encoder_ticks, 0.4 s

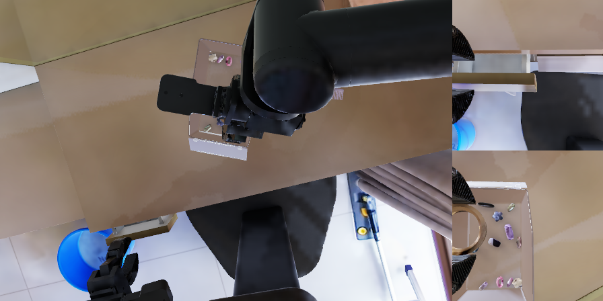R joints -74 -32 93 -114 -110 66 -38, 270 -16 141, -1 21 -98, 93 -36 -9, 59. L joints 64 66 -33 -146 -42 63 -13, 11 282 44, 21 1 -98, -98 -5 -21, 33. Camera 294 -64 855, -13 10 -99, -21 -98 -8
1208,1687,3110,755,793,2799,1612,59,2777,2794,1678,386,1565,2768,1901,33

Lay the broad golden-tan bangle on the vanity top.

1233,1558,3116,624,823,2794,1606,50,2777,2794,1678,386,1565,2768,1901,33
